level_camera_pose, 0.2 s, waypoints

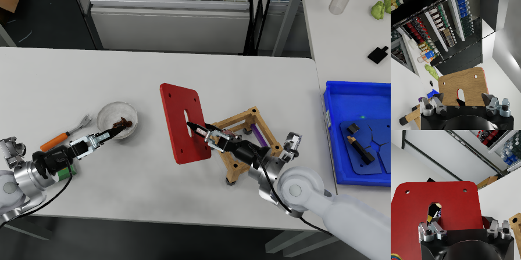R 3 694 370, -80 14 58, 43 80 41, 76. L -165 635 328, 88 -6 47, 18 -87 -46, 74. Camera 896, 0 89 45, 100 0 0
R501674342420514558543580541076 L459659332588494547518413454074

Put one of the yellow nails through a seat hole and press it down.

R505674342420520556550574544035 L452662333589501545527417450070
